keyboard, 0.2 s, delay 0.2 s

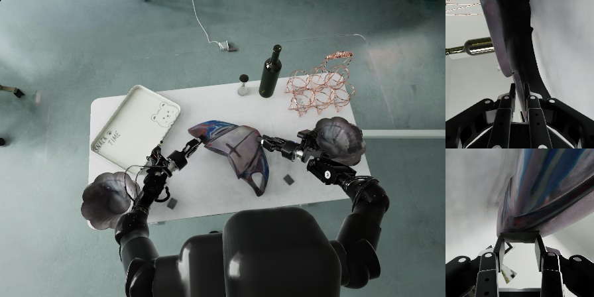R 155 1099 401, -75 40 52, -63 -67 -39, 38. L -102 1091 396, 66 19 73, -22 97 -5, 14. Camera 1166, -1 95 31, 100 1 0

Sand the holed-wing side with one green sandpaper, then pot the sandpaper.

R> a4 r5 s3 i1 q2 x38 L> w1 x14
